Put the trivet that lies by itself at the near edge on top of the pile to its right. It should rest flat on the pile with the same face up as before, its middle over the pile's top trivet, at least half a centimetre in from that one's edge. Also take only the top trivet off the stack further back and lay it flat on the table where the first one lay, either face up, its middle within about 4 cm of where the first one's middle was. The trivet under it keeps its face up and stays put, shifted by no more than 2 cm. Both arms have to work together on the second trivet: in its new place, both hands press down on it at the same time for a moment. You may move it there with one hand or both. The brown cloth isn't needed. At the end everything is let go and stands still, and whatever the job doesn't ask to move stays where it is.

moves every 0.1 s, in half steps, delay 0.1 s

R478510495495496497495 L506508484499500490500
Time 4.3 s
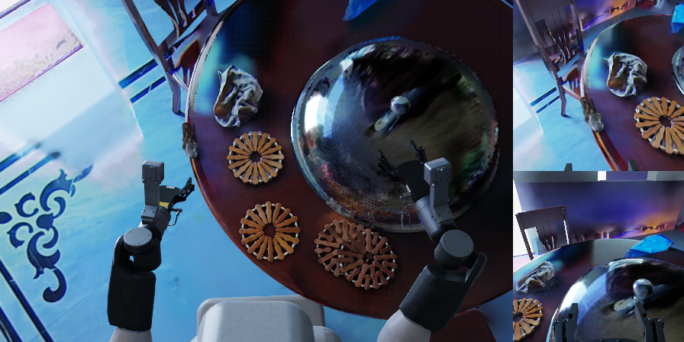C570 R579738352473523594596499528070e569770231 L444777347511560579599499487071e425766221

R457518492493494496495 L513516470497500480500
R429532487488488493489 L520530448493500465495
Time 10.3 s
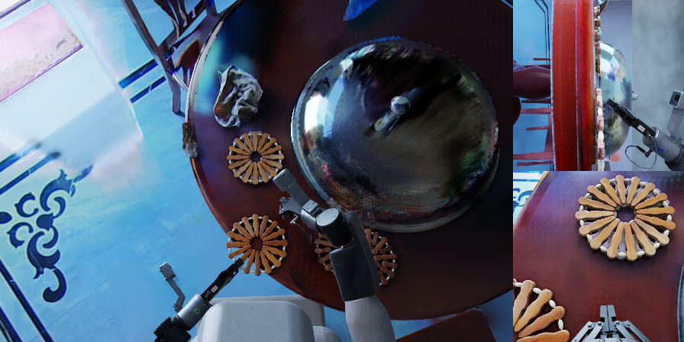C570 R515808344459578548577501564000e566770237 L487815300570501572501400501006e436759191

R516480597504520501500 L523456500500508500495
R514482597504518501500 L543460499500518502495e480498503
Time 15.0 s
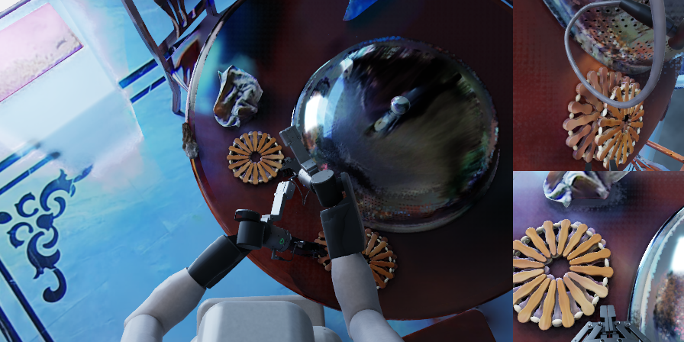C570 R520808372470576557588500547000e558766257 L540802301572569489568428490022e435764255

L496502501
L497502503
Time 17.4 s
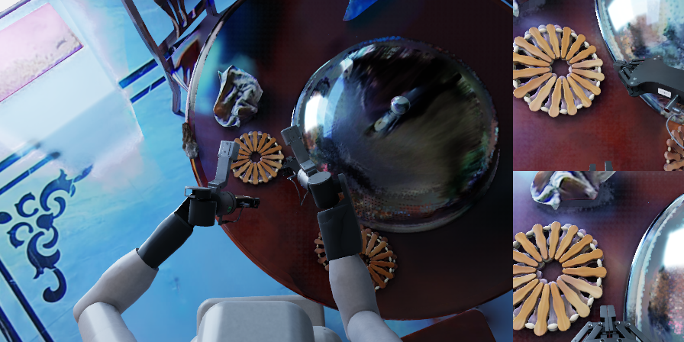C570 R522808373477576560593499537000e555766256 L494797340544585530589463474011e412751263

R486506495499540504500 L434516607524494521500
R486506495499540504500e448494490 L439520608523494519500
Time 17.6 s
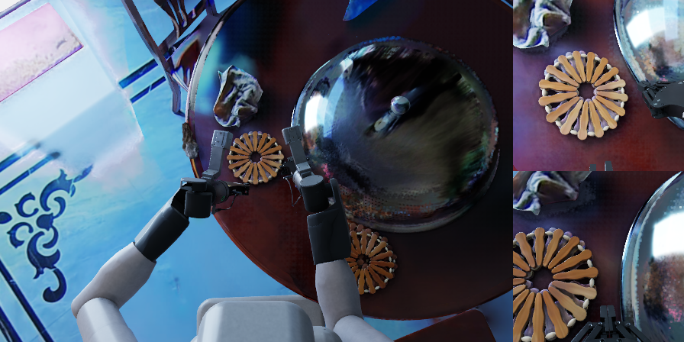C570 R522808373487576563598498522000e546767253 L487798352536585539592473473011e412749265

R488510495499542504500e486496503 L447526608523494519495
R494508500500542498500 L451532607523494519495
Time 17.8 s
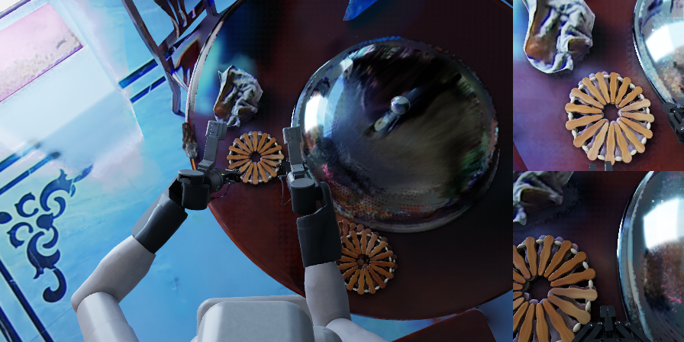C570 R522809373496576564600501506000e541766252 L480800363529583547595482473009e412747269

R494504501500534498500 L466540593521494517500
R488500503500528500500 L475542581517496516500
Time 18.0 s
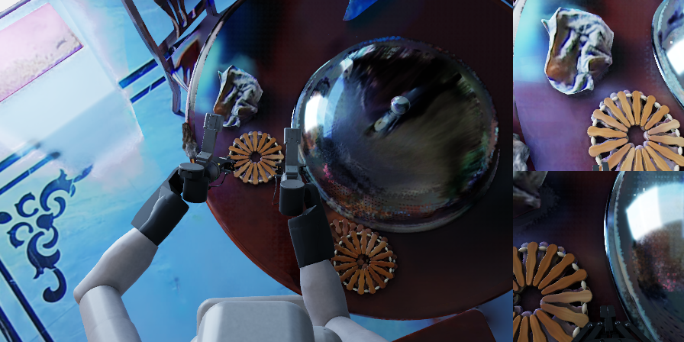C570 R522810372507577564599500490000e541766253 L475804374523580556596491474003e415746272

R495500503500520500500 L490538552511498510496
R493498504502512500500 L494528534508498506500
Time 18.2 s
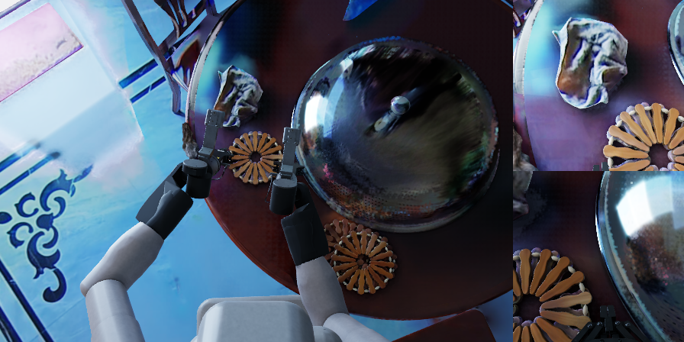C570 R522811372513577563598500480000e540765255 L473808382518578560597497475001e418745275

R494496501502506500500 L501518514
R492498500 L505506503
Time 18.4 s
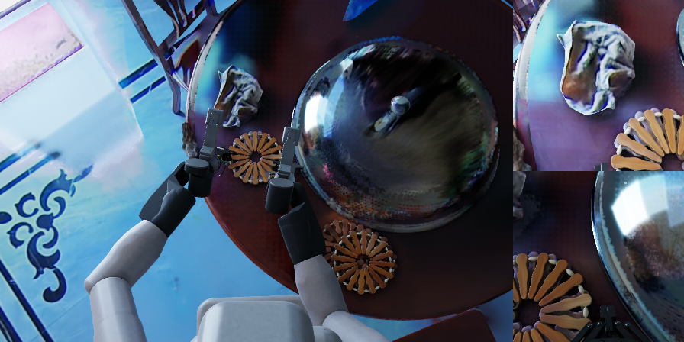C570 R522811372516577562597500476000e540765256 L472810384516577562597500476000e420745276

R494498501 L504500501
R494498501 L502498501
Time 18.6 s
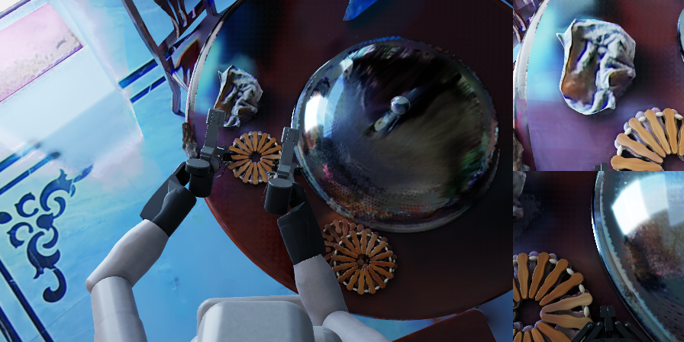C570 R522811372516576562597500476000e540765256 L472811385516577562597500476000e420745276

R494498501
R494498501
R496498501
hold
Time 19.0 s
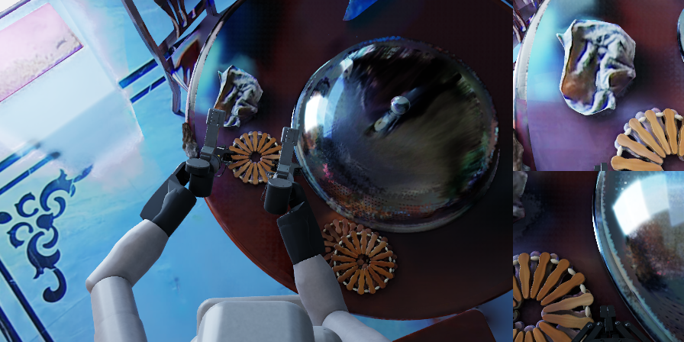C570 R522811372516576563597500476000e540765256 L472811385516577562597500476000e420745277

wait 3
R499512502 L502514501
R499524504 L501526504
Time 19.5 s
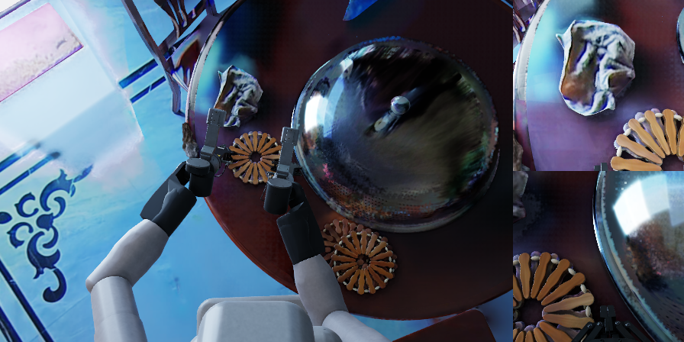C570 R521811373515576563597500476000e540765256 L472811385516577562597500475000e420745277

R500522502 L500522502
R502514501e529500515 L502514500
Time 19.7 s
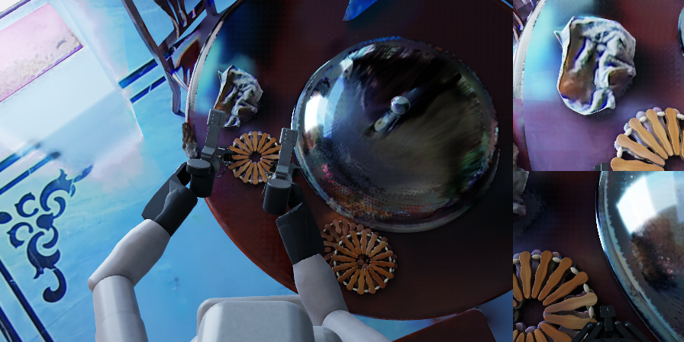C570 R520813373515576563597501476000e541764257 L473814385516577562597500475000e421745277

R491506504e528496522 L519506495
R490500509 L532504490
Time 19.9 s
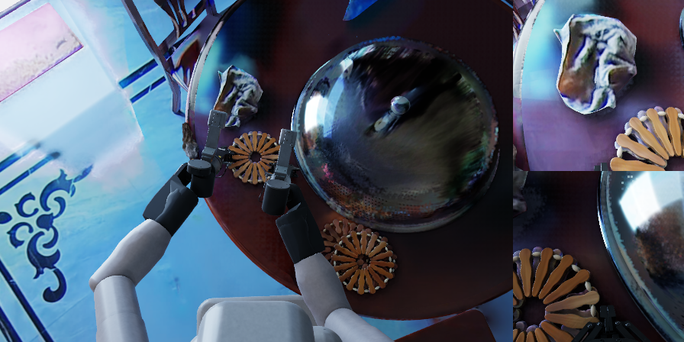C570 R519815373515577562597501476000e542764258 L473814385516577562597500476000e422745277

R489498507 L527502491
R490498502 L521502493
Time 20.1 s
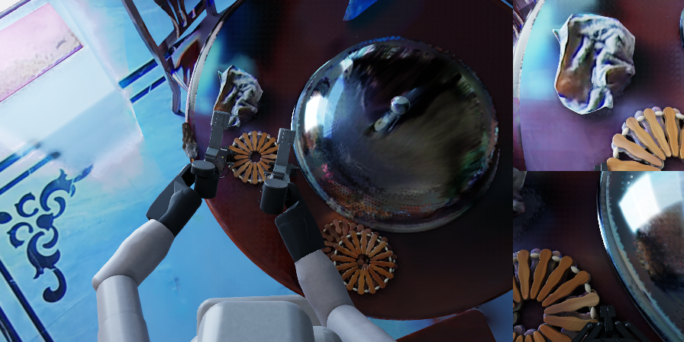C570 R520815374516576562597499475000e543764260 L474815385514577563597501477000e423746277

R487492499 L520496491
R487486497 L520490491
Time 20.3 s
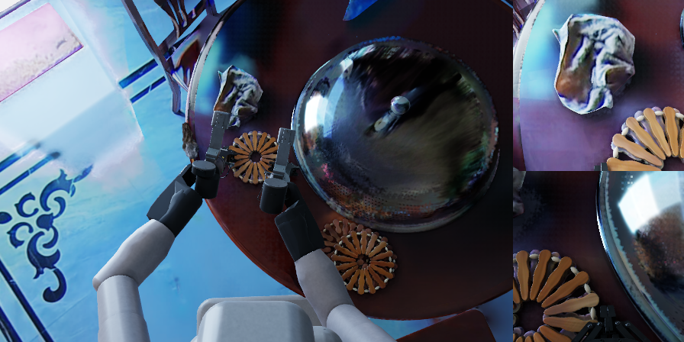C570 R520815374517576562597499475000e543764260 L474815385514577563597502477000e423746277

R488472486e524502504 L520474483
R488460478e531506498 L520462472
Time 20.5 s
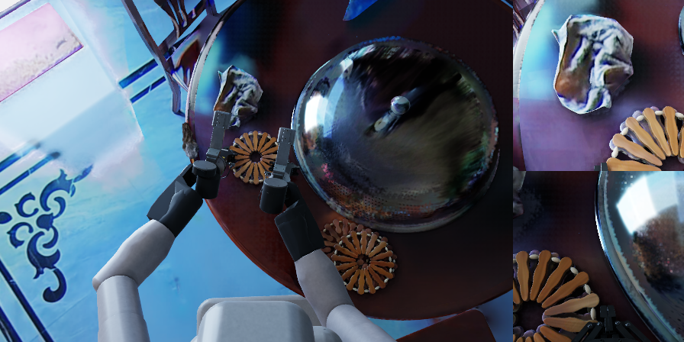C570 R520813373517577562597499475000e544764260 L474813384513577563597502477000e423746277

R493470489 L523474478
R489490497 L520492489
